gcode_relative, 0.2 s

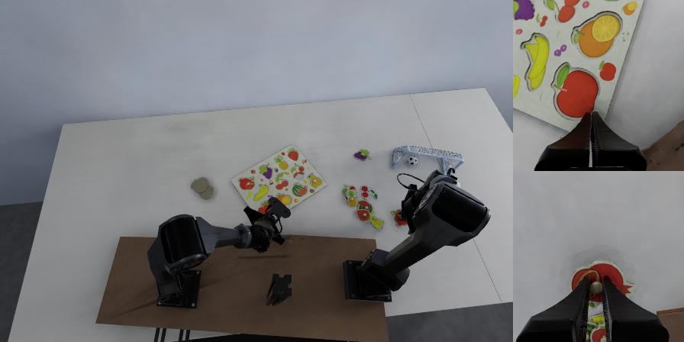R 186 -454 54, 0 -5 -100, -96 27 -1, 11. L 198 8 19, 47 -9 -88, -65 -71 -27, 0. Camera -98 40 976, 46 -1 -89, -3 -100 -1

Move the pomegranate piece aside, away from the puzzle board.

T1 G91 G1 X1.2 Y-7.8 Z-7.0 A1.0 B0.1 C-1.0 S0.0
T2 G91 G1 X0.6 Y-0.2 Z0.0 A-0.1 B-0.3 C0.0 S0.0
